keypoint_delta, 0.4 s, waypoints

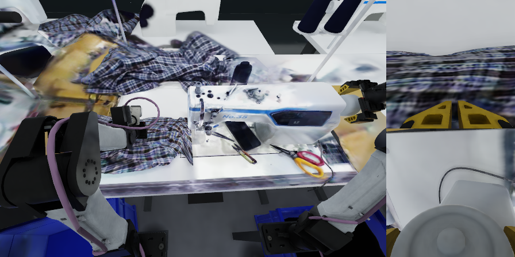R 585 424 406, -12 93 35, 4 35 -93, 94. L -223 576 399, -3 71 70, 100 0 4, 5. Camera 596, 2 82 57, 100 -3 0

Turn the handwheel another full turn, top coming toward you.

R499500501499502496499498504 L500500500495501500504501500
